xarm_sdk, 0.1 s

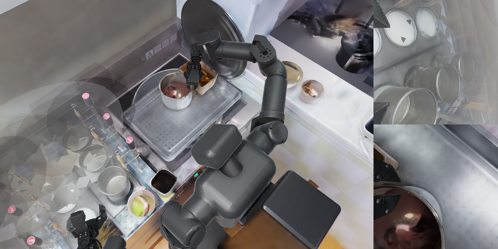R 509 -331 176, 2 5 -100, 76 65 5, 20. L 380 439 155, 77 -29 -57, -39 -92 -5, 108. Camera -102 314 1331, 35 -35 -87, -71 -71 0
right.set_servo_cartesian([509.0, -331.1, 176.0, 177.3, -1.5, 130.8])
right.set_gripper_position(157)
left.set_servo_cartesian([379.8, 439.2, 155.1, -175.0, -55.4, -27.0])
left.set_gripper_position(850)

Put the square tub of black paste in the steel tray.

right.set_servo_cartesian([502.9, -334.8, 183.0, 178.3, -2.0, 130.8])
right.set_gripper_position(209)
